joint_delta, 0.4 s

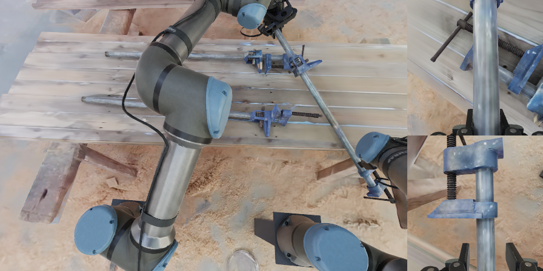R joints -113 -88 -140 -40 93 123, 279 -553 37, 3 3 -100, -55 84 0, 43. L joints -111 -147 -39 -65 74 129, 787 -227 140, 16 -37 -91, -42 81 -41, 26. Camera 67 -1 758, 36 7 -93, 8 -100 -4

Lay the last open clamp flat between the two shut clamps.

R495471488543502496501 L500500500500500500475
